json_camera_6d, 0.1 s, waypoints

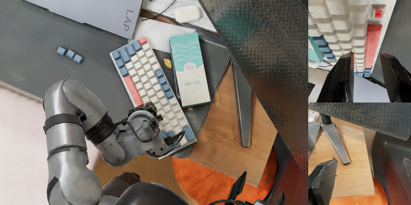R 230 177 853, 43 -77 47, 89 44 -8, 80. L -25 16 946, 2 -32 95, -88 44 16, 31. Camera 978, 0 -23 -97
{"right": {"position": [0.230, 0.177, 0.853], "rotation": [0.144, -0.457, -0.877, 0.892, 0.444, -0.084], "gripper": 0.080}, "left": {"position": [-0.025, 0.016, 0.946], "rotation": [0.471, 0.839, 0.273, -0.882, 0.443, 0.162], "gripper": 0.031}}

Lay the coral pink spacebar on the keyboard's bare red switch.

{"right": {"position": [0.230, 0.177, 0.853], "rotation": [0.144, -0.457, -0.878, 0.892, 0.444, -0.085], "gripper": 0.080}, "left": {"position": [-0.033, 0.017, 0.923], "rotation": [0.471, 0.841, 0.265, -0.882, 0.451, 0.137], "gripper": 0.048}}
